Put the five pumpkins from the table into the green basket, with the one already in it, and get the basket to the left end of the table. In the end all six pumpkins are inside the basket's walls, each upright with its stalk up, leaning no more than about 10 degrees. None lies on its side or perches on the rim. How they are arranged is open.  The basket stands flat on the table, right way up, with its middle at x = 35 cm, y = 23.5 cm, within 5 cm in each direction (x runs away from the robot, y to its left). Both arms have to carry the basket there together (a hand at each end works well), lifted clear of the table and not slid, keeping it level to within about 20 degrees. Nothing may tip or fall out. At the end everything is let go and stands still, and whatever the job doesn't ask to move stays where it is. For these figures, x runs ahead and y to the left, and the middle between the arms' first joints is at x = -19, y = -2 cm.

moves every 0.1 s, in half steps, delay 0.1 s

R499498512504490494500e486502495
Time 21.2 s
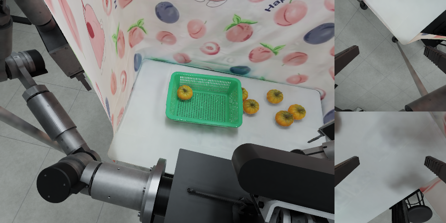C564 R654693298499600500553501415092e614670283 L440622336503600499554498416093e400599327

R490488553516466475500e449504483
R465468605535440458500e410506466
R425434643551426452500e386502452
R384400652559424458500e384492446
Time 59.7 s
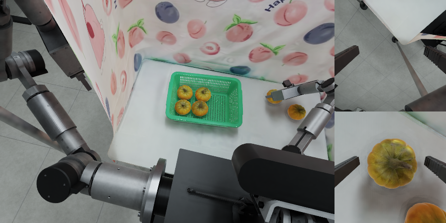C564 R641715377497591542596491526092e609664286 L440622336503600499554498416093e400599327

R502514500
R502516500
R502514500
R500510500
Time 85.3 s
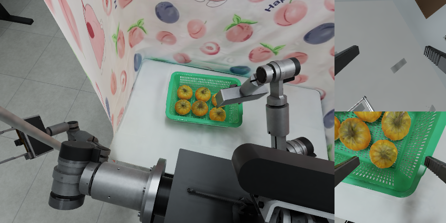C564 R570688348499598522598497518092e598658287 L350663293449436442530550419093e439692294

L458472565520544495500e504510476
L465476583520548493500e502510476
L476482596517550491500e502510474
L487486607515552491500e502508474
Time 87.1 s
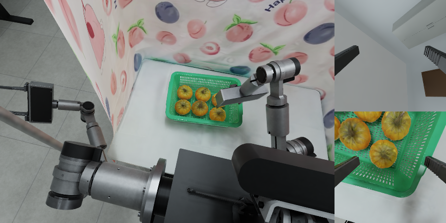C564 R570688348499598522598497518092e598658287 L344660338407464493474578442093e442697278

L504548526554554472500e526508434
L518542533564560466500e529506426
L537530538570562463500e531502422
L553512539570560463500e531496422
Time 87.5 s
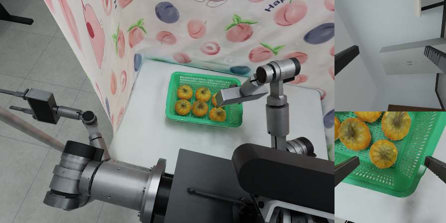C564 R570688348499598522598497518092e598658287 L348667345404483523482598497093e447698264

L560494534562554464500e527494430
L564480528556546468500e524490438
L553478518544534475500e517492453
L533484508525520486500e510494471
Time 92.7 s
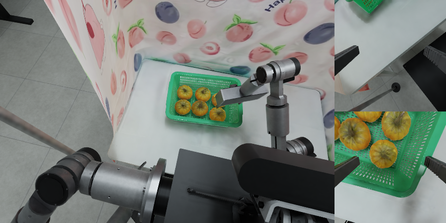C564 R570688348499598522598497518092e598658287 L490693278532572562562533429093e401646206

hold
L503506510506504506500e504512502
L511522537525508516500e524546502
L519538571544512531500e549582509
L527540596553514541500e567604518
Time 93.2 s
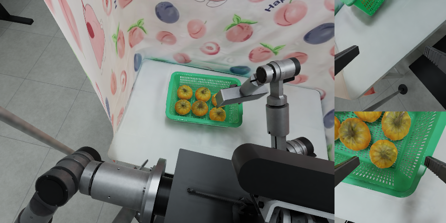C564 R570688348499598522598497518092e598658287 L492698284527565571552552433093e406654208

L529532608553510543500e574604527
L527522596543506537500e568586529
L518510565528504524500e546554523
L508502528511502509500e517522511
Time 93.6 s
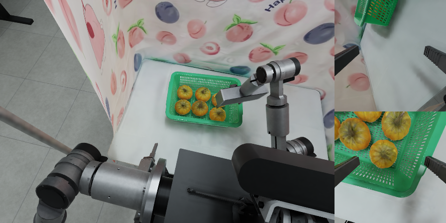C564 R570688348499598522598497518092e598658287 L498703303517545587531582452093e417670212

L500500506
hold
hold
hold
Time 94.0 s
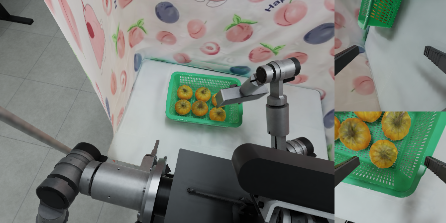C564 R570688348499598522598497518092e598658287 L498703304517545588530582452093e421674214

L509500515506500506500e518514505
L534498556523500520500e558548522
L561490600538500533500e599578545
L580474621543500539500e621582564
L580466611537500538500e615566566
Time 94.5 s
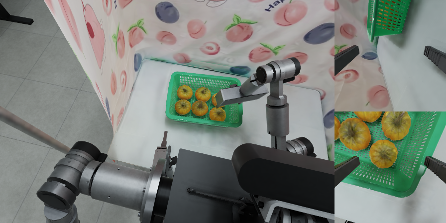C564 R570688348499598522598497518092e598658287 L509702321509527596509596472093e434683220

L555470570524500522500e573536547
L524484530511500507500e531514520
L504496506
hold
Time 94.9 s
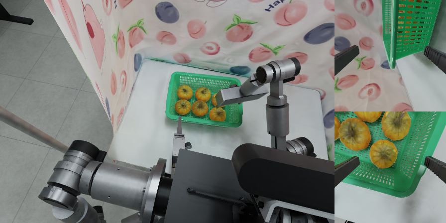C564 R570688348499598522598497518092e598658287 L516697331507517598499599483093e446690227

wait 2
R495500508502500506500e500504498
R488504529511504519500e501522486
R490506555523510537500e504544470
R509504576531520546500e507560455
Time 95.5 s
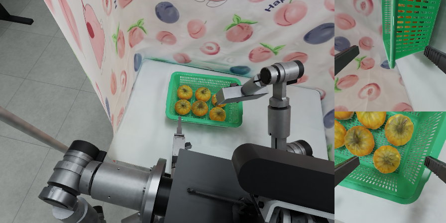C564 R568688354486594530598510516092e598663283 L516697331507517598499599483093e446690227

R546500583535532548500e506564445
R587500578537540540500e506564439
R618504560534544530500e506556439
R621508538525538518500e504544448
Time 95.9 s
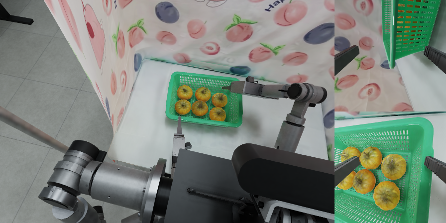C564 R584688371473575560593537496092e599674273 L516697331507517598499599483093e446690227

R585508516515524509500e504524468
R534504506506510504500e501510488
R504500502
hold
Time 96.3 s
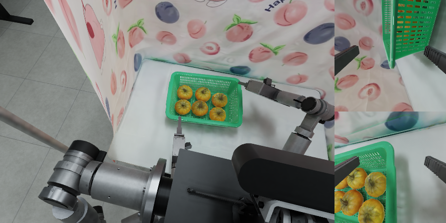C564 R595689373478570568590541488092e600679268 L516697331507517598499599483093e446690227

hold
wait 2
R496510500500500500460 L499504510500500500460
R490522501500500500460 L499508520500500500460
R490522501498500500464 L499508516500500500464
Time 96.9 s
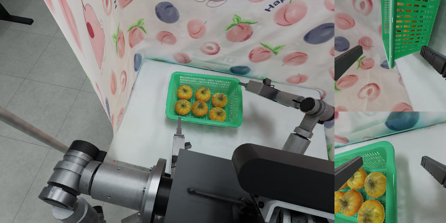C564 R595691373478570568591541488069e599679267 L516698332507517598499599483069e446690228

R488520501498500500478 L501502516500500500477
R488524503500500500491 L501502518500500500490
R488526503 L501502518500500500495
R492516501 L503502512
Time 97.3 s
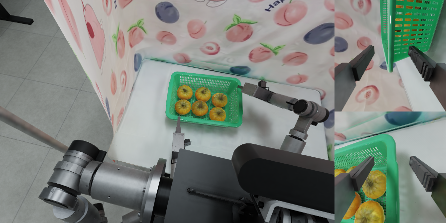C564 R592696374478570568591541488049e599681264 L516699336507517598499599483048e447691230

R492516501 L501502512
R490522501 L501502514
R492518499 L501502512
R492516501 L503502510
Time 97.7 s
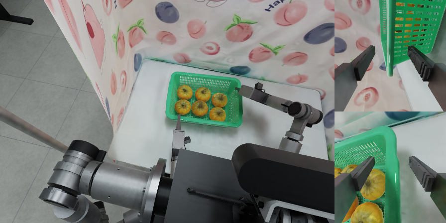C564 R591699374478570568591541488048e598682262 L516700338507517598499599483047e448692231

R492518501 L503500510
R494516500e508508493 L500500506
R494512500e510508495
R498506500500500500460 L500500500500500500460
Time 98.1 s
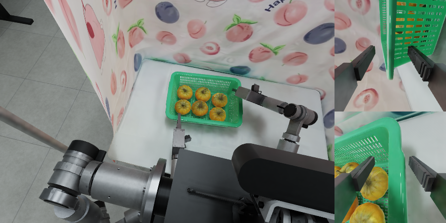C564 R588702374477570568590541488048e598682261 L517700339507517598499599483047e448692232

R500502500500500500460 L500500500500500500460
R500500500500500500463 L500500500500500500464
R500500500500500500476 L500500500500500500477
R500500500500500500485 L500498500500500500490
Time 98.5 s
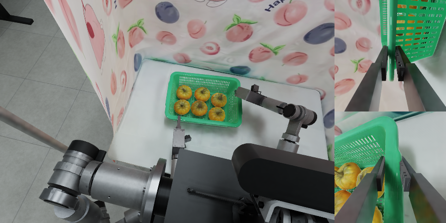C564 R588702374477570567590541488017e598683261 L517700339507517598499599483009e448692232

R500500500500500500485 L500500500500500500492
R500500500500500500484 L500500500500500500492
L500500500500500500492
R502498500 L502494500502500502492
R504496498502500504490 L502488498504500504492
R504494498502500506490 L504482498506500506492
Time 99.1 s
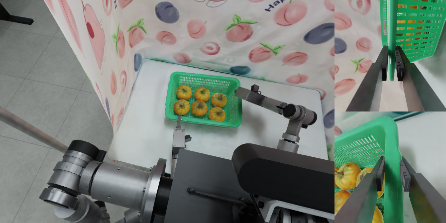C564 R588702374476570568590542488017e599683261 L517699339507516598498599484009e449692232

R504492498502500506490 L506478498506500506492
R504492500502500506490 L506478500506500506492
R504492500 L504482500506500506492
R504492498502500504490 L504484498506500504492
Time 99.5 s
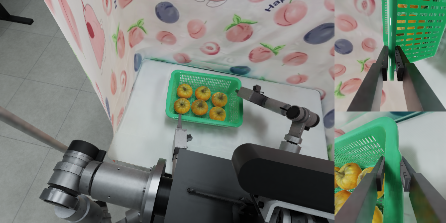C564 R589701373474568569588546488017e599683260 L517695339506512599494599489009e449692232

R502496498 L502490500
R500470500 L500468500512500501493
R500442500 L500442500520502499493
R502460502 L502458500514502499493
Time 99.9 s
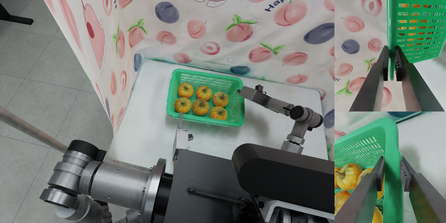C564 R590694373473567569587547488017e599683261 L518687339507503600495600498007e449693234

R500488502 L500488500
hold
hold
hold
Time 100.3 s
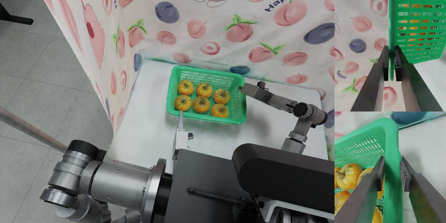C564 R590694373473567569587547488017e599681263 L518687339507502600495600499007e448693235

hold
R492500507 L494498504
R485500513500498500490 L487500509500498500494
R479500515 L483500509
R477498516500496500490 L481500509500496500494
R477498518 L479500511
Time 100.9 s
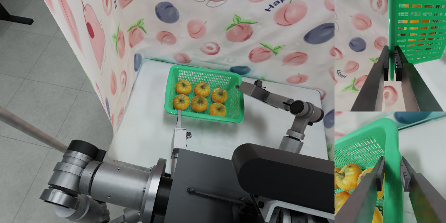C564 R586694376472567569587547489017e598680265 L515687340506502600494600499007e447694235

R479498517 L481500511
R477498516502498500490 L479500511500498500494
R477498518500496500490 L481500509
R483498513e509496513 L486500507
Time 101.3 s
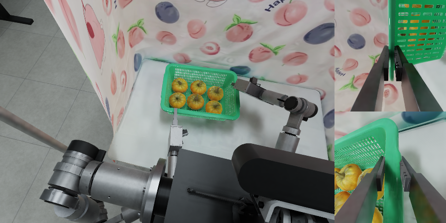C564 R581694380471567568588547491017e598679267 L511686343504501600494600499007e444694236

R483498513 L485500509500498498494
R479500515502498500490 L483500509
R477498518502496500490 L481502509500496500494
R483498511 L484500507
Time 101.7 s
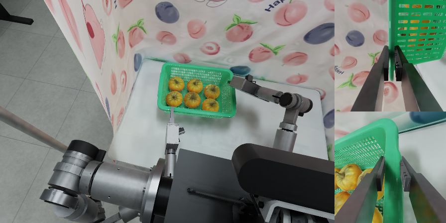C564 R578694382470567568588548492017e598677269 L508687345503501600494600499007e443694236

R483498511 L487500509
R479498515 L483500511
R477498518500496500490e509492517 L481500511500498500494
R483500513e513496515 L484500507
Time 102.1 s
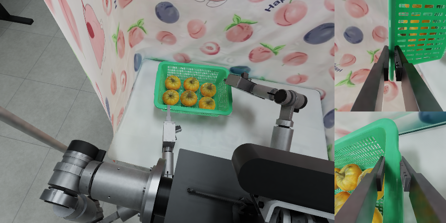C564 R573694385469567567588548493017e598676271 L504686347501501600494600499007e441694237

R483498513 L484500507500498500494
R479498515 L483500509
R477498516500498500490 L481500511500496500494
R485498511 L485502509
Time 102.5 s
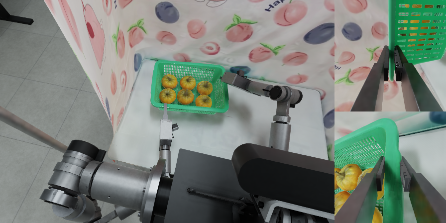C564 R569694388468567567588547494017e599674274 L501687348499501600494600499007e440694237

R485498513500498500490 L486502507
R479498515500496500490 L483500509
R475496518 L479500511500498500494
R483498513 L484500507
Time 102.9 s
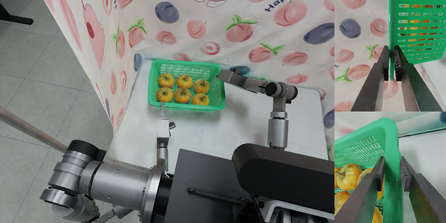C564 R565694391467568566588547496017e599672276 L497687350498501600494600498007e438694238

R483498513502498500490e511494513 L486500507500498500494
R479498515e513492517 L483500509500496500494
R479500515500498500490 L481500511
R485500511 L487500509
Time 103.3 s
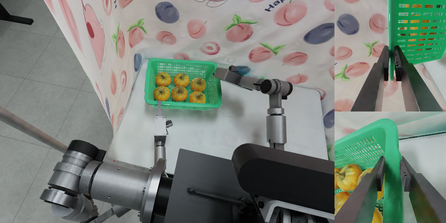C564 R561695394466567566588547497017e600669279 L494687352496502600495600498007e437694238

R485500513 L486504507500498500494
R479506515500496500490 L483508509
R477506518 L481510511498498500494
R485502511 L486506507
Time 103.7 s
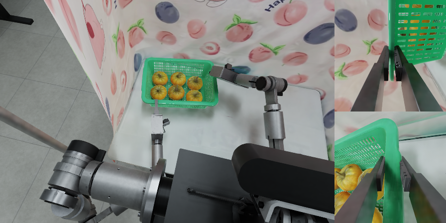C564 R557696397465567565588548498017e600667281 L490688354495502600495600498007e435694239

R490510507 L492514505494498500494
R492522507 L492524505490498501494
R492524507 L492526503490498501494
R494520502500498496490 L494526500490498499494
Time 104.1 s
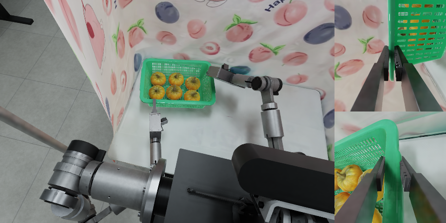C564 R555700398465567565588548498017e600666282 L489691355494506600495600493007e436693239

R496518502500498494490 L494528500490500497494
R496512502 L496524502492500497494
R496510502500498494490 L496524502492500495494
R494508502499498490490 L494526500491500493494
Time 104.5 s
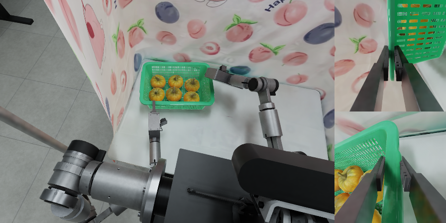C564 R555702399466568565589545499017e599665282 L488696356494513599498599487007e436693237

R496508500499500492490 L494522500494500494493
R496506500 L496516500496500496493
R498504500498500498530 L496510500498500498539
R500502500498500498530 L498506500498500498538
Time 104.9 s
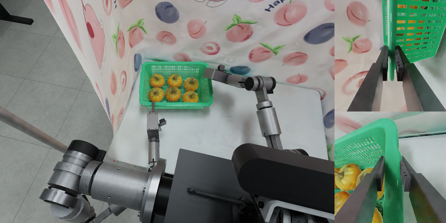C564 R554703400469570564591541499023e599664283 L487700356495517598500599483016e436693237

R500502498500500500524 L500502500498500498529
R500498500500500500511 L500500500500500498516
hold
hold
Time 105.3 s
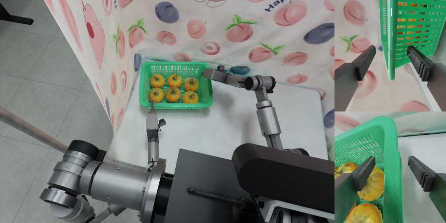C564 R554703399469570564591541499047e599664284 L487700356494517598501599483045e435693237

hold
hold
R502494500 L501496488
R504486500 L500494476
R504482500 L498492474
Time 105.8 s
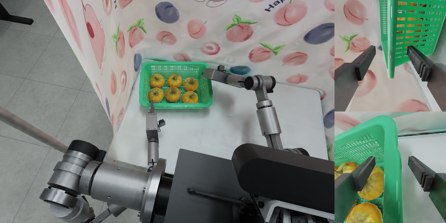C564 R554701399469570564591541499047e599663284 L486699353494517598501599483045e435692235

R502488500 L499496484
R506472502500500500524 L500486476500500500525
R510454501500500500524 L500474464500500500525
R512432501502500502536 L500456466500500500537
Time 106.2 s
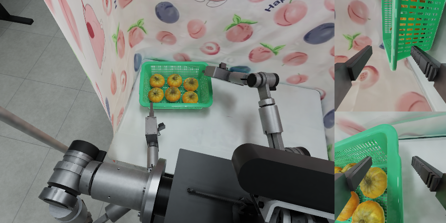C564 R556694399469570564591541499075e599661286 L486694347494517598501599483074e434690231

R514422499500500500524 L500442474500500500524
R508452501500500500512 L501466486500500500512
R502484502 L500492496
hold
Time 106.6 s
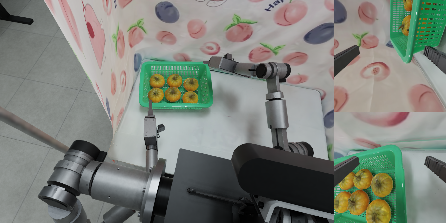C564 R557685400469570565591541499093e600659287 L486688345494516598500599484091e435688228

hold
hold
L494496506497494488460
L491490513497490478460
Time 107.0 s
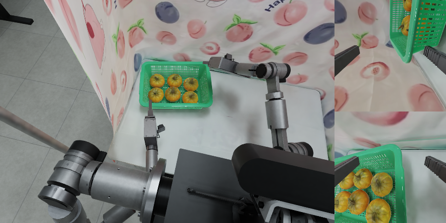C564 R557685400469570564591541499093e600659287 L486688345494518598504598482081e437689228

L491488519496490472460
L490488523494488466472
L493492515497492478485
L497496514497492480494
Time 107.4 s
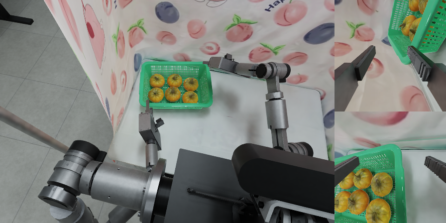C564 R557685400469570564591541499093e600659287 L484686349490523597524595480043e444690228

L495498522494488468500
L498498526493486462500
L500500526494486464500
L502504526494486466500
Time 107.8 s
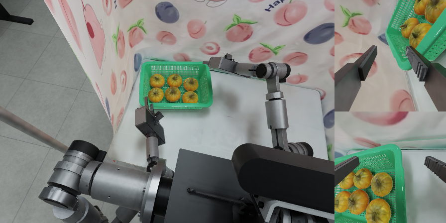C564 R557685400469570564591541499093e600659287 L483686354488530595548585479041e453691230

L504506528494486464500
L506508526494486464500
L508510526494486464500
L505506514497492480500
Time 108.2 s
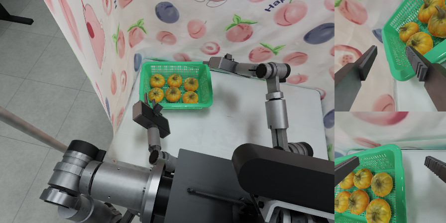C564 R557685400469570564591541499093e600659287 L484688359487538591571568481041e463691234

L505508514497492480500
L507514520496488470500
L507508516497492478500
L507508514497492480500
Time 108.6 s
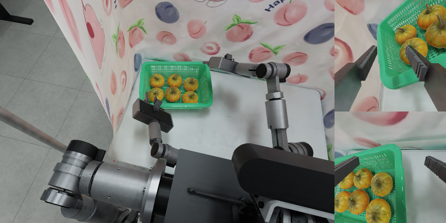C564 R557685400469570564591541499093e600659287 L485690362488543590581556484041e470691238

L509514517496490474500
L507510516497492480500
L507508514497492480500
L509512513497492478500
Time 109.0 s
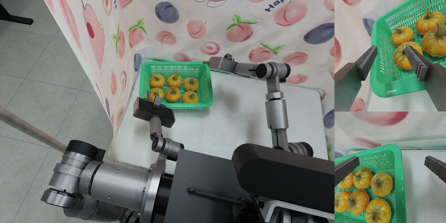C564 R557685400469570564591541499093e600659287 L487692366489547588590541489041e475691240

L509512513497492478500
L505506510497494486500
L505506510497496488500
L505508510497494484500
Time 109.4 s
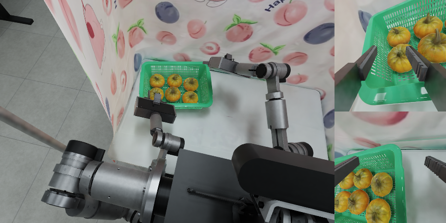C564 R557685400469570564591541499093e600659287 L488694368491550586595530492041e479690243

L505508510497494484500
L507506510499494486500
L505506510499496488500
L502504504500498494500
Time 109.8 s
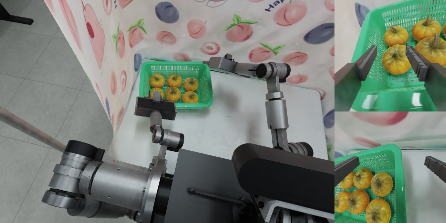C564 R557685400469570564591541499093e600659287 L489696370493553585598520496041e481689245

L502502504500498494500
L504504506497496490500
L502504506497496490500
L502504506499496492500
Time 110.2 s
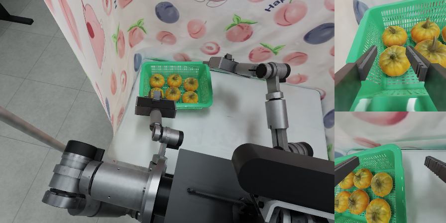C564 R557685400469570564591541499093e600659287 L490696371494554584599514497041e482689246

L502504506499498492500
L504504504498498494500
L502504504498498494500
L502502504500498494500
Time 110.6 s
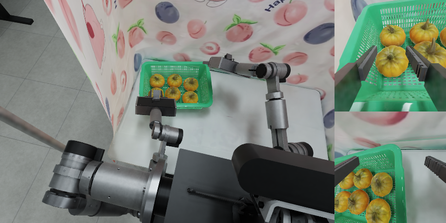C564 R557685400469570564591541499093e600659287 L490698372496555583600509499041e484689247

L502502504500498494500
hold
L500502502500498496500
L500502504500498496500
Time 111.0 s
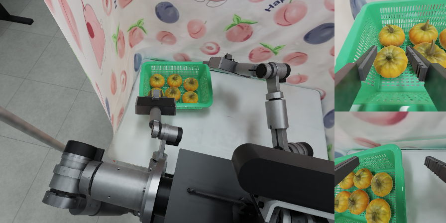C564 R557685400469570564591541499093e600659287 L490698372497556583600506500041e484689248

L502502504500498496500
L502502504500498494500
L502504504498498494500
L502504504498496494500
